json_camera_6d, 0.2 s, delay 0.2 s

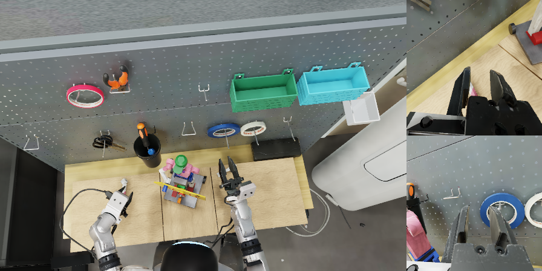R 69 80 994, -29 -95 10, 89 -23 39, 26. L -269 198 1107, 29 -56 78, 76 63 17, 28. Camera 1257, 1 -36 -93
{"right": {"position": [0.069, 0.080, 0.994], "rotation": [0.353, -0.204, -0.913, 0.889, -0.233, 0.395], "gripper": 0.026}, "left": {"position": [-0.269, 0.198, 1.107], "rotation": [0.580, -0.541, -0.609, 0.760, 0.628, 0.166], "gripper": 0.028}}

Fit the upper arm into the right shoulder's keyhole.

{"right": {"position": [0.113, 0.085, 1.086], "rotation": [0.659, -0.364, -0.658, 0.752, 0.301, 0.586], "gripper": 0.031}, "left": {"position": [-0.302, 0.220, 1.153], "rotation": [0.049, -0.859, -0.509, 0.971, 0.159, -0.176], "gripper": 0.029}}
